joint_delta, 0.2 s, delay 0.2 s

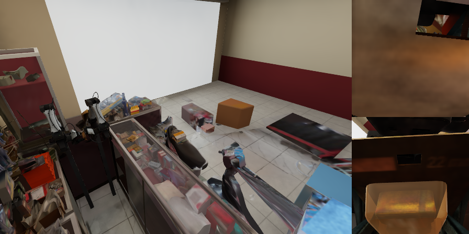R joints -1 108 50 -62 -70 -85, 216 6 249, -16 94 -29, 81 -4 -58, 58. L joints 6 119 56 -77 58 99, 204 26 225, -31 -89 -34, -75 1 66, 98. Camera 1678 -72 1142, -68 53 -50, 62 79 0

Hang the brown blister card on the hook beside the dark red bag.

R488512509470516465460 L552518550436444585501
